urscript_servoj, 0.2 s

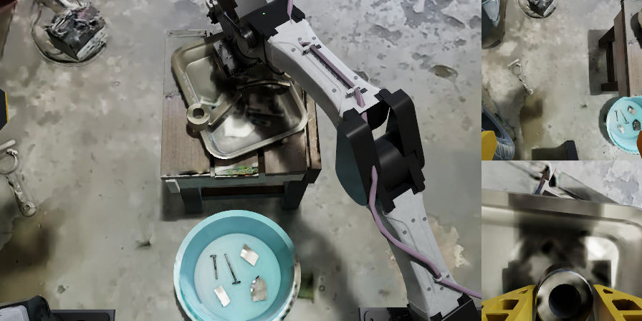R joints 32 146 131 -52 2 1, 499 -4 379, 34 18 -92, 50 -87 1, 37. L joints 12 76 97 -84 7 11, 271 346 653, 47 -2 -88, -2 -100 2, 94. Camera 16 -4 1201, 32 0 -95, -1 -100 0
servoj([0.5580, 2.5557, 2.2839, -0.9024, 0.0313, 0.0259]) # right
rq_move(154) # right
servoj([0.2053, 1.3295, 1.6995, -1.4706, 0.1237, 0.1966]) # left
rq_move(0) # left

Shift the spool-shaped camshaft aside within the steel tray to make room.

servoj([0.5697, 2.5393, 2.3193, -0.9202, 0.0057, -0.0078]) # right
rq_move(255) # right
